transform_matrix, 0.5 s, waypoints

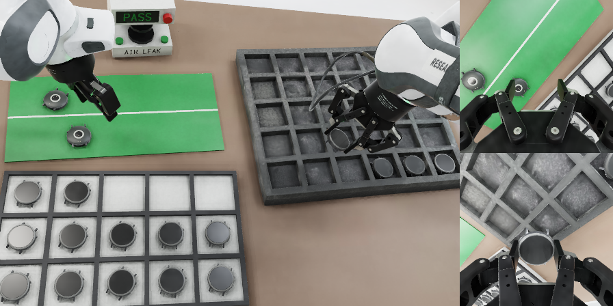R 480 -336 128, -2 32 -95, -66 -71 -22, 46. L 542 104 104, 1 -26 -96, -68 -71 19, 70. Camera 3 -1 858, 51 -15 -85, -4 -99 15
right matrix: 0.748 -0.663 -0.022 0.480 -0.623 -0.714 0.319 -0.336 -0.227 -0.225 -0.948 0.128; gripper: 0.046
left matrix: 0.736 -0.677 0.009 0.542 -0.652 -0.711 -0.263 0.104 0.184 0.188 -0.965 0.104; gripper: 0.070

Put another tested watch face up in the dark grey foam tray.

right matrix: 0.751 -0.661 -0.010 0.472 -0.659 -0.750 0.065 -0.381 -0.050 -0.042 -0.998 0.089; gripper: 0.006
left matrix: 0.748 -0.664 0.004 0.557 -0.663 -0.748 -0.033 0.114 0.025 0.022 -0.999 0.075
